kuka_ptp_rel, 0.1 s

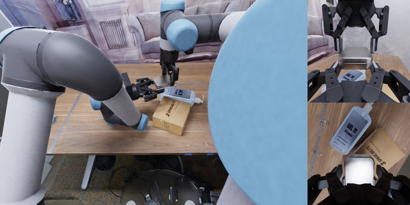R joints -173 -77 94 -107 -90 77, 550 -46 221, 0 0 -100, -94 -34 0, 74. L joints -200 -44 115 -250 -141 1, 535 -5 195, 33 -94 -1, -94 -33 0, 60. Camera 23 14 633, 68 1 -73, -1 -100 -2

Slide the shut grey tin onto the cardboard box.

R: PTP_REL {A1 0.03, A2 -0.07, A3 -0.01, A4 0.06, A5 0.00, A6 0.03}
R: GRIP(69.9)
L: GRIP(19.5)
